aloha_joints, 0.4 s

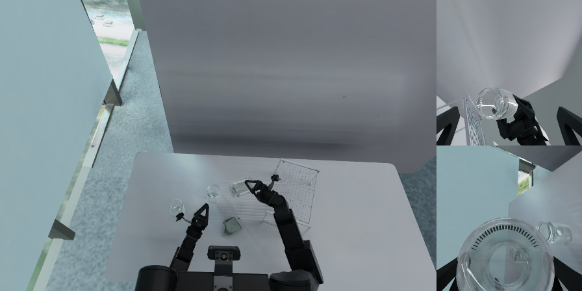R joints -19 24 15 -110 -92 -35 43, 478 -121 307, 62 72 -31, 5 -43 -90, 73. L joints -10 -7 -17 103 81 -23 -3, 373 78 283, 83 -40 40, -46 -7 89, 98. Camera -83 21 1432, 57 1 -82, 4 -100 1
[-0.176, -0.123, -0.289, 1.805, 1.412, -0.399, -0.052, 0.98, -0.340, 0.426, 0.262, -1.924, -1.609, -0.612, 0.755, 0.73]

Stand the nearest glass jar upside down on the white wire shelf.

[-0.185, -0.131, -0.275, 1.812, 1.415, -0.399, -0.052, 1.00, -0.410, 0.617, 0.334, -1.915, -1.480, -0.592, 0.821, 0.45]
